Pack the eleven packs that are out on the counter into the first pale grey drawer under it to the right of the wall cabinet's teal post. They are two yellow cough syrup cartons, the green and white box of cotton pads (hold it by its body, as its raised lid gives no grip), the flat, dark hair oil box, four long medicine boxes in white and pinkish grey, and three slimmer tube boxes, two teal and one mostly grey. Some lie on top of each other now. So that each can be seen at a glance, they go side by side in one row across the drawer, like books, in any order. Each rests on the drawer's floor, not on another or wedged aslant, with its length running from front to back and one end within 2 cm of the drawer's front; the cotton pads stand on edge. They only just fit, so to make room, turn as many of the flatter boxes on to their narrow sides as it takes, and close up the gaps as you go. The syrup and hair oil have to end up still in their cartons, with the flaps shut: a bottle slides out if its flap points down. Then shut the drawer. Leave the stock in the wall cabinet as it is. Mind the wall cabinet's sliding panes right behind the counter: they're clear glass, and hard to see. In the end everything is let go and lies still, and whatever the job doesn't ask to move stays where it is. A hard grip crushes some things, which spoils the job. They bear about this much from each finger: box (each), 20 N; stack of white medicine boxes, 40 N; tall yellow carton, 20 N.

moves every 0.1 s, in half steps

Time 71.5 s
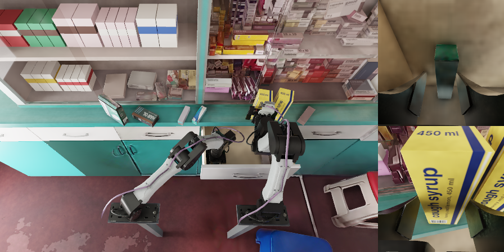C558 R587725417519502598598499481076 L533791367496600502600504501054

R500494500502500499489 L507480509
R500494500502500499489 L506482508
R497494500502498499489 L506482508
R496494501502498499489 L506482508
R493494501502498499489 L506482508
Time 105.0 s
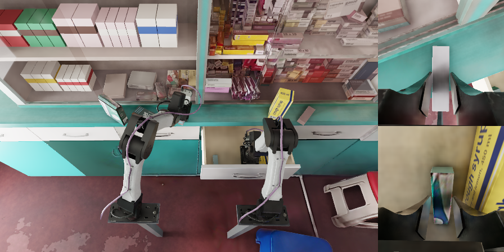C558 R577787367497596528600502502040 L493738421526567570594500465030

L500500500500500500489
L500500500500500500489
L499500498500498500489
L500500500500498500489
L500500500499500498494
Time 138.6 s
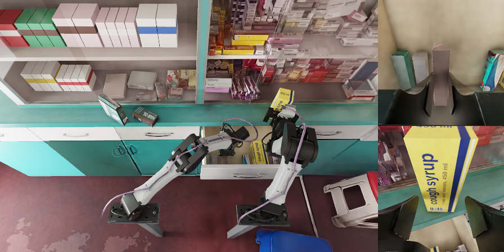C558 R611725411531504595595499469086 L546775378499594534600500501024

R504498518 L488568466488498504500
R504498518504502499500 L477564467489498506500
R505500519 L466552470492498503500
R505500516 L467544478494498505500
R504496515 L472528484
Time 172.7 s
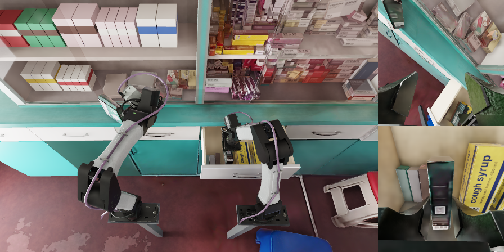C558 R549761375495596528600504504035 L450691395468560573570462561086

R508510501507504492500 L440510524482496509500
R508510501507504492500 L442510523482498509500
R507508499506504495500 L439510526482498509500
R506506501505502496500 L424510532480496511500
R504502505 L442514523482498509500
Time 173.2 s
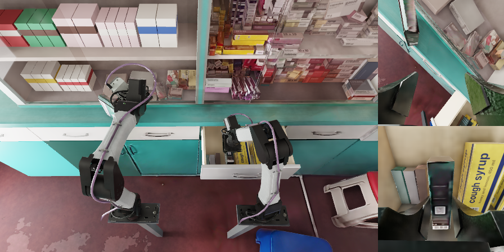C558 R550763375498596530600501502035 L435688402459560569567468567086

R501498507 L442514523481498508500
R498498504 L439514526481496508500
L422510534482494509500
L439516523482496506500
L438518521482496506500
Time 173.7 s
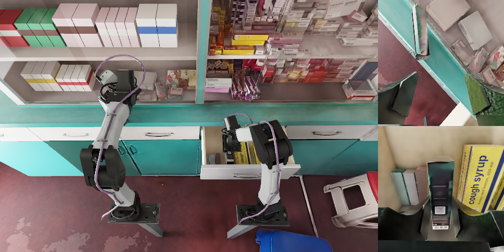C558 R550763375499595531600501502035 L423686408452560564564474572086

L436518525481496508500
L419516533482492509500
L435522524482494506500
L436534520481494508500
L438538518481494508500
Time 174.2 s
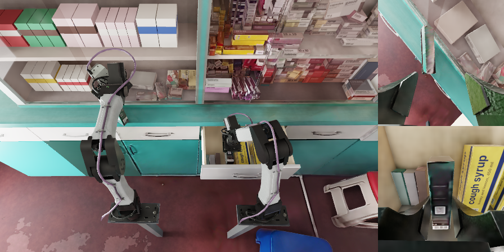C558 R550763375499595531600501502035 L411686414446560559561479577086

L433540522482492506500
L435540521482492506500
L452544513482494504500
L468546508482498504500
L478548502484498502500
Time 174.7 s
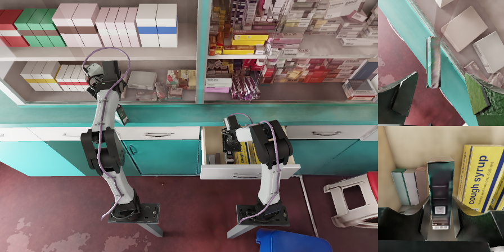C558 R550763375499595531600501502035 L403690417442561554559485579086

L478546502484498502500
L478548502486498501500
L478550502484498500500
L477550503486498501500
L480550503486498501500
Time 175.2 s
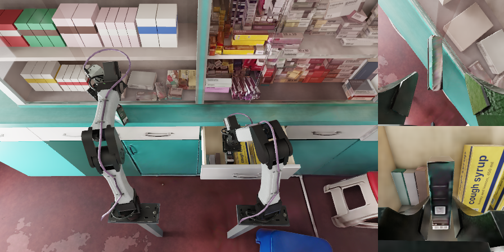C558 R550763375499595531600501502035 L402693417442562552559488580086

L481546502487498500500
L481540502487498500500
L481536502490498500500
L483534501490498500500
L483530501490498500500
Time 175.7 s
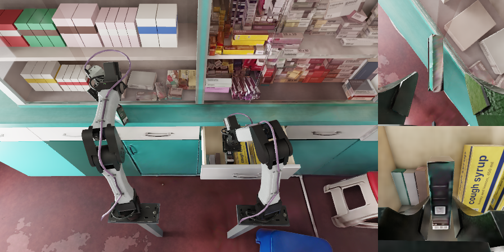C558 R550763375499595531600501502035 L402695417442563551559489580086

L483530501490498500500
L486526501493498501500
L491514502
hold
L500494500
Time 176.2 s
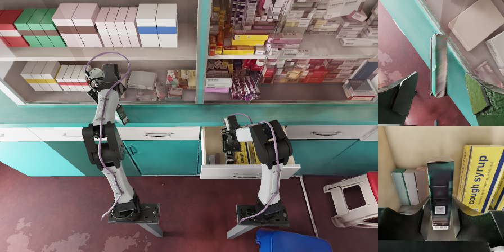C558 R550763375499595531600501502035 L400699417441565548558492581086

L501494502
L501494502
L501494502
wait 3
R497518492 L500508500497500500494
R492538486 L499518498494500499494
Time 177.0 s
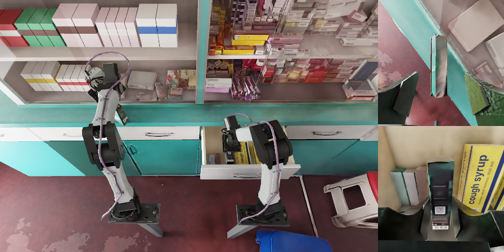C558 R550763375499595530600501503035 L400699418441565548558492581083

R488556479 L499528498493500498489
R487566474 L499540498490500497492
R494550479 L499536498490500497495
R490534490507506502500 L499544496488500497500
R483522498510506503500 L499546496488500497500
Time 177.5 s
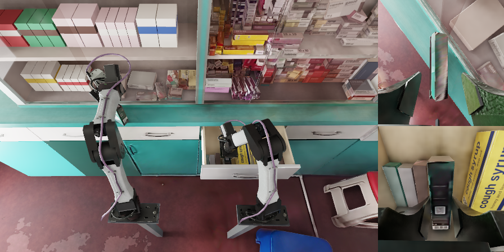C558 R547771370498596528600501504035 L400703418441567546558495581074

R484518500508506501500 L499540496490500497500
R486518496506506501500 L501540494489500499500
R491516495504506499500 L499538493490500497500
R491514495504506499500 L499540493489500499500
R492514496504506499500 L499542493489500499500
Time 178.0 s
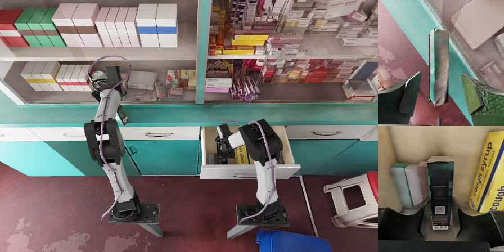C558 R543773370497596529600502505035 L400707418442568544558497582074

R493518498504506499500 L499542493489500499500
R496522498504506499500 L499538493490500497500
R496526498503506500500 L501538492490500497500
R496520498 L501532492490500497500
R496516498 L501530492492500499500
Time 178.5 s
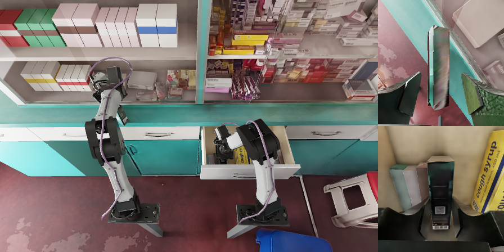C558 R542775370498596530600501503035 L400710418442570542558499582074

R498510497 L501526492493500498500
R499510498 L500522490493500498500
R499510498 L500522490493500498500
R499510498 L501522492493500498500
R499508498 L501522492493500498500
R499506498 L501520492493500498500
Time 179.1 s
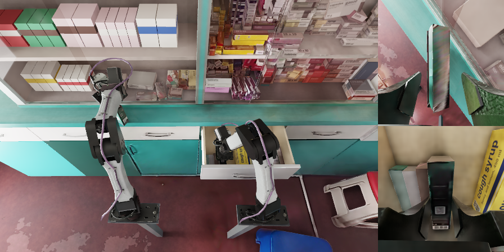C558 R542776369499595530600501502035 L400711418442570541558499582074

L501516492
L501510492
L501508492
L502508493
L501506494
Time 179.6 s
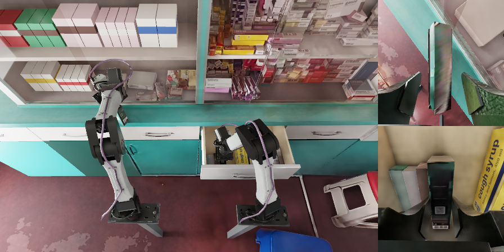C558 R542776369498595531600501502035 L399712418442571540557501582074

L502504496
hold
hold
hold
L502498503
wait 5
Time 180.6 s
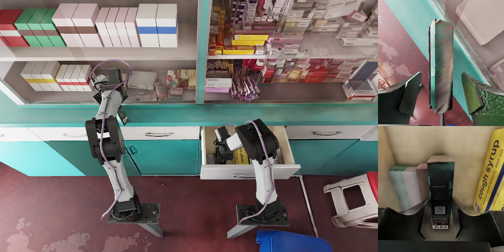C558 R542776369498595531600501502035 L400713417443572539558501582074

hold
hold
R500498500499500498514 L501496502501500502494
R500498500499500498511 L501498502501500502494
R500498500499500498508 L500496503501500502489
L501498502501500502489
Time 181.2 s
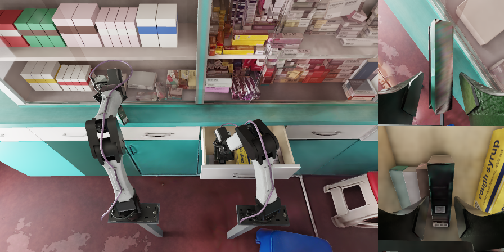C558 R542776369498595531600501502046 L400713417443572539558501582063

L501498502501500502489
L500498500501500502489
L498496501501500502489
L498498501501500502489
L500498500501500502489
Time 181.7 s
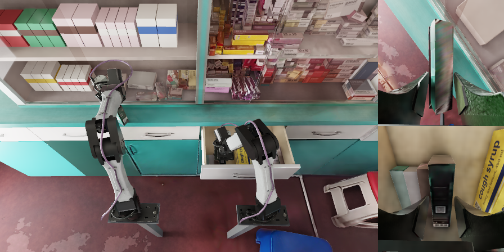C558 R542776370498595531600501502046 L400713417443572539558501582043

L498498501501500502489
L498498501500500500489
L498496501501500502489
R503502498 L500496503501500502489
L500496503501500502489
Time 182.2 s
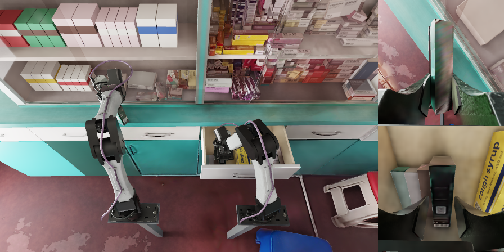C558 R542776370498595531600501502046 L400713417443572539558501582033

L498496501501500502489
L498496501501500502494
L498496501501500502494
R502474499 L497472492504500502494
R502446499 L494446482507498502504
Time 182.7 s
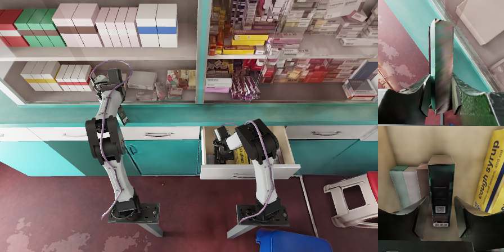C558 R542776369499596529600500502046 L400713417443572539558501582032

R490426510 L499424473508500504500
R476408531507500499500 L507402464511500504500
R457408549509500498500 L531394455511504504500
R452414548505500493500 L555394457512508503500
R459428535501502492500 L565410459512510503500
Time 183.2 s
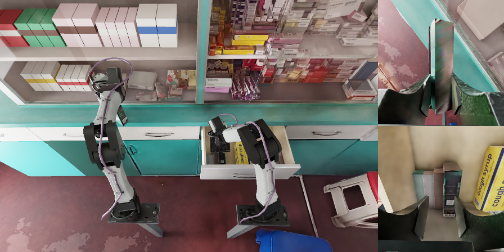C558 R534763377500595532600499503046 L404705412443571542560501580032

R473428527500504490500 L577436462508512501500
R486428518499506488500 L580454462507512499500
R489422519499506488500 L581462461507510499500
R494436515500504490500 L561458467510504500500
R497432515501504492500 L562454472513504500500
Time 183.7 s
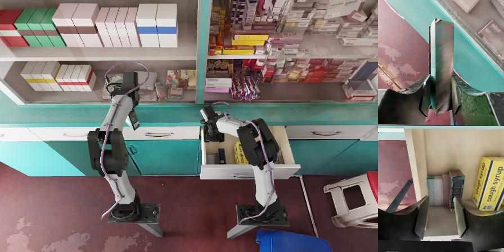C558 R528750384505594534600495502046 L421705407449572546570504571032

R500428516501504492500 L563452473514504499500
R497414525502502493500 L572456469514504499500
R497426522503502495500 L560458473514502499500
R504428518503500495500 L562460472513502497500
R511430514501500494500 L562462472513502497500
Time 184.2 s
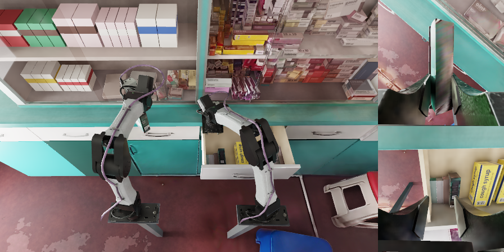C558 R526737389507593536600492500046 L436705403453572551576504565032

R511416524502500493500 L571464467513504497500
R511426524 L556462471513502497500
R523432523503500495500 L559462471512502496500
R536440517499498493500 L559464471512502496500
R541428523499498493500 L568466467510502497500
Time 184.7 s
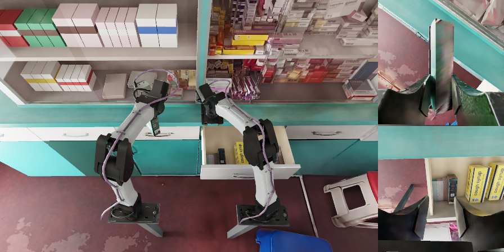C558 R526723394507592540600492500046 L451705399457572555581504558032

R541438526 L555466469510502497500
R550444524501496494500 L558468470510502497500
R559452517498496494500 L556468471510502497500
R566444519501494494500 L564470468510502497500
R555450518502496496500 L553472471509502495500
